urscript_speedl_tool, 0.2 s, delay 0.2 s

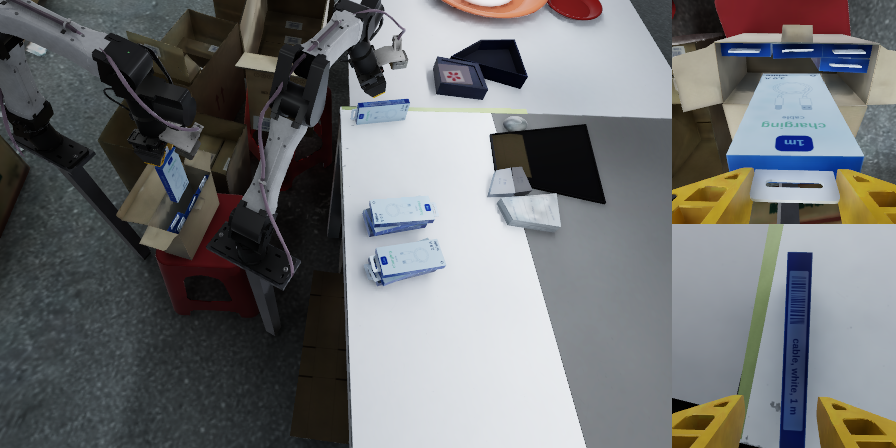R 164 743 839, 45 89 12, 22 2 -98, 36. L -346 747 583, -5 100 0, -23 -1 -97, 40. Camera 865, 6 87 48, 100 -7 0

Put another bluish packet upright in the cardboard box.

speedl(in_tool([-0.002, 0.003, 0.000, 0.00, 0.00, 0.00]), a=5) # right
rq_move(159) # right
speedl(in_tool([0.000, 0.000, 0.000, 0.00, 0.00, 0.00]), a=5) # left
rq_move(161) # left
